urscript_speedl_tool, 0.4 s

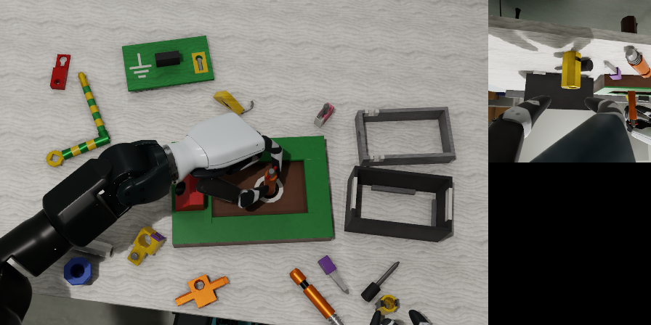R 208 925 102, 0 50 87, -100 4 -2, 39, tips -6 63 201, 1 117 198, -12 80 139, -35 88 135, -57 99 133. L 40 922 294, 57 71 -42, 64 -7 77, 16, tips -15 90 186, -7 160 172, 5 111 123, 28 117 119, 51 127 115. Camera 1006, 0 94 33, 100 0 0

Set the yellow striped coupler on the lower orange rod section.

speedl(in_tool([0.014, 0.006, 0.009, -0.01, 0.00, 0.01]), a=5) # right
rq_move(136) # right
set_thumb([0.000, 0.000, 0.000]) # right
set_index([0.000, 0.000, 0.000]) # right
set_middle([0.000, 0.000, 0.000]) # right
set_ring([0.000, 0.000, 0.000]) # right
set_little([0.000, 0.000, 0.000]) # right
speedl(in_tool([0.000, 0.000, 0.000, 0.00, 0.00, 0.00]), a=5) # left
rq_move(255) # left
set_thumb([0.000, 0.000, 0.000]) # left
set_index([0.000, 0.000, 0.000]) # left
set_middle([0.000, 0.000, 0.000]) # left
set_ring([0.000, 0.000, 0.000]) # left
set_little([0.000, 0.000, 0.000]) # left
